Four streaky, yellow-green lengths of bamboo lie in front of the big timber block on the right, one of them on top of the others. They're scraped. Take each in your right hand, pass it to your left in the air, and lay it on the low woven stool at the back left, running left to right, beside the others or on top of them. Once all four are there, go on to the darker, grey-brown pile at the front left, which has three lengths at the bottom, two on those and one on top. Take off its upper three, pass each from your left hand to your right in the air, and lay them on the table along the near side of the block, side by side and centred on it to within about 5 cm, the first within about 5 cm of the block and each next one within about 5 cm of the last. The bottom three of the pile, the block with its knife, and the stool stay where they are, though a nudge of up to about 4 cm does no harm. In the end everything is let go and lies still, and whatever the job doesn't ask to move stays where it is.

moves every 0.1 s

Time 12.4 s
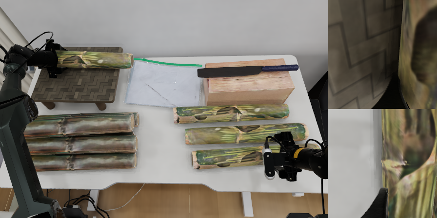C561 R577695307488592537496462592082 L389685410522576561505437577062

R499505491497500500500 L499484508504498499490
R499503495 L499485507504498499490
R499501497 L500487506503498499490
L501493503
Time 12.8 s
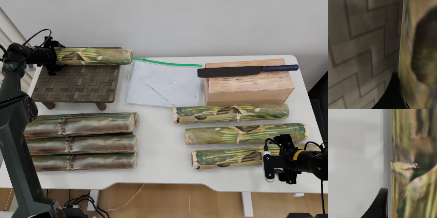C561 R577696305488593536496464593082 L389682412521574563504434575062

L501497501
L501498500
hold
hold
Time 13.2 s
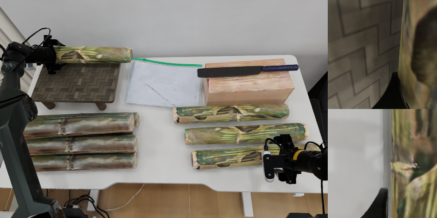C561 R577696306488593536496464593082 L389680413521574564503434575062

L500502499
L500503499
L500503499
L500503499
L500502499
L500503499
L500502499
L500502499
L500502499
L500502499
L500502499
hold
R498515505 L500509500
R496530511 L500516500
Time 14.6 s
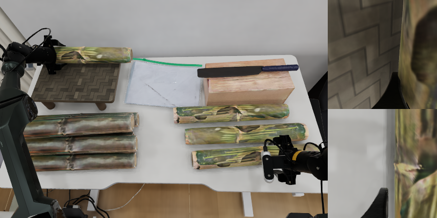C561 R576698304488593534496466594082 L389681412521574564503434575062

R495540516 L500517500
R496540523 L500512502
R497531522503500500500 L499506502
R498522518503500500500 L499502503
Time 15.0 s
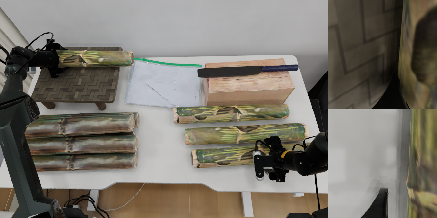C561 R575710310488593534495465594082 L389685412522574563503435576062

R499514511 L499503503
R499510506 L500504502
R499506504 L499503502501499500514
R500504503 L499502502501499500511
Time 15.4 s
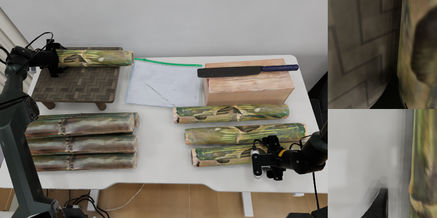C561 R574712311488593535495465593082 L389685413521573564502434575068

R500502503501500500463 L500499502501500500519
R500502503501500500463 L500500500499501501511
R500503498499500500476 L498495493499501501506
R500503495497500500483 L497492486
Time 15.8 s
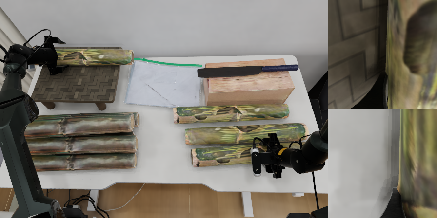C561 R574712313488592538495461592062 L389681413522572566501433574083

R500491496498500500483 L498481474497502501500
R499480497498500500483 L500471466498503502500
R490465506497502499490 L514462460496505502500
R479452521500503498490 L529458459494508502500
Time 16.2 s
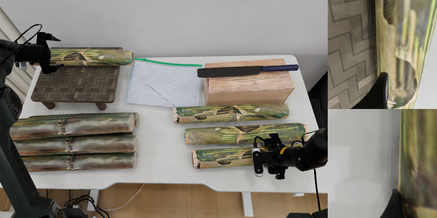C561 R573707311490595531495468595062 L392667404523573565502433574083

R465448532502505498490 L541460456492509502500
R458448536503507498490 L550464452490511501500
R452448536505509500490 L559474449488511501500
R450448532505511502490 L563481449487511500500
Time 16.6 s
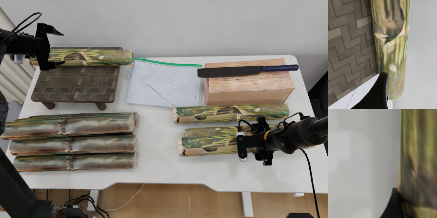C561 R561693318496595530497470595062 L407649391528576558510437577083

R447448530506512503490 L568489452487511501500
R446448531506512504490 L571495455487510501500
R444449534507512504490 L574501459487510501505
R442449535508510504490 L576505463488509501505
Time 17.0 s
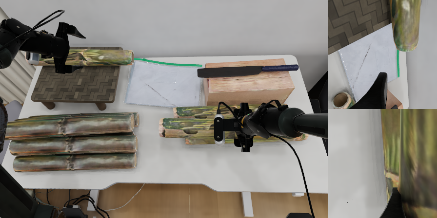C561 R545680326500595531507469595062 L431642378533581548518444581086

R440451538509511504490 L577509466489508501500
R440454540510511504490 L577511467489508502500
R440459543511510503490 L574511467491507502500
R440462544512510502490 L572511467492507503500
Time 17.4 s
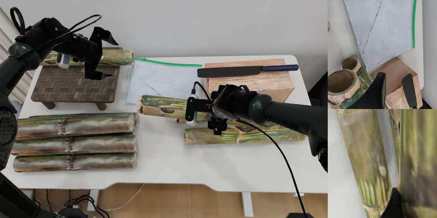C561 R527670337504593537517463591062 L458641367538584538525451584087

R439462542513511503490 L568510465493506503500
R437460539515512504490 L566509463494506504500
R445462532514511505490 L551508467496505504500
R454464526514510505490 L538509473497504504500
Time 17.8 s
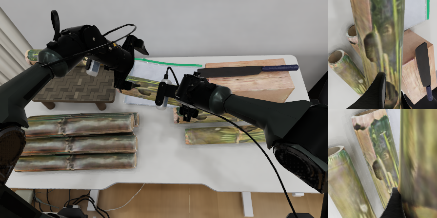C561 R509664346510589545526454585062 L480640356539586532530455584087

R472471518510506505490 L518510484498502503500
R485476514508504504490 L505512492498501504500
R493479512506502504490 L497513497498501504500
R494479512506501504490 L495513498499501504500
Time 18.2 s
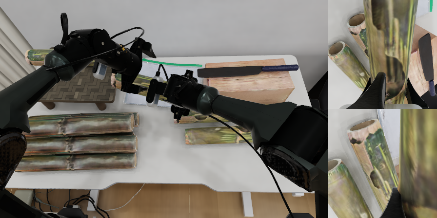C561 R505663347513588546529452583062 L484640353540586532530455584087

R493478512507500505490 L495512498499502504500
R492478512507500505490 L495512498499502504500
R493480511506500505490 L497510498499502503500
R493483508505500505490 L498508498
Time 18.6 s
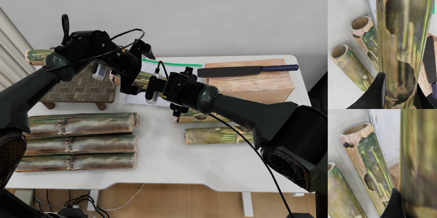C561 R505660349511586549530450581062 L483641353538587531531456584087

R495489505503500503490 L499507499
R498495502 L500505500
L500503500
hold
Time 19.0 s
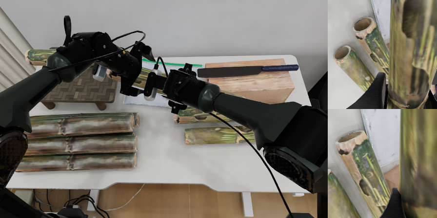C561 R504658351509585551531448580062 L482643352537588530532457584087

hold
hold
hold
L505515504
L511531509
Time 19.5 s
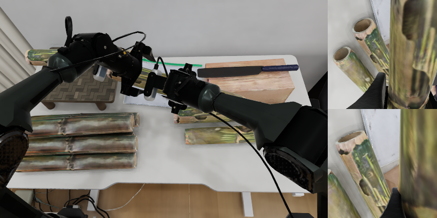C561 R504658351509585551531448580062 L483645353537588531532457584087

L516541513
L518543514
L515531511
L512520509
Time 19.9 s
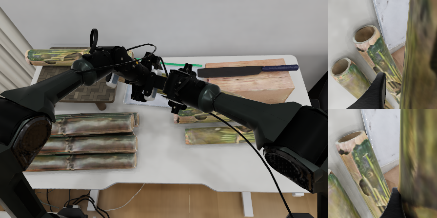C561 R504658351509585551531448580062 L487659357536588530534458584087

L509509506
L507502504
L505497503501499499488
L504495503501499499488
